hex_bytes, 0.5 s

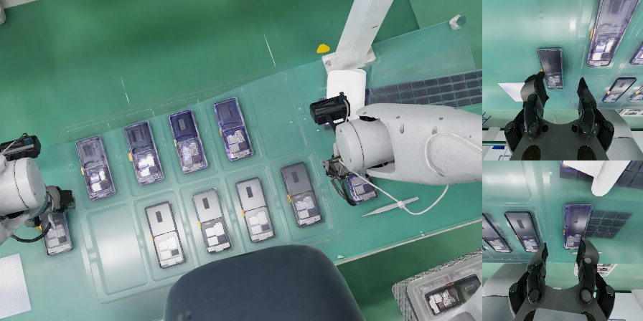R 205 1140 198, 0 100 0, 95 0 30, 58. L -353 1137 122, 0 100 0, 96 0 26, 58. Camera 1202, 0 98 18, 100 0 0

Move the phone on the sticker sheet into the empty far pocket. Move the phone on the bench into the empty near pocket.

7F88F69A47FB7FF80B85E75A7329C37FD81481085A
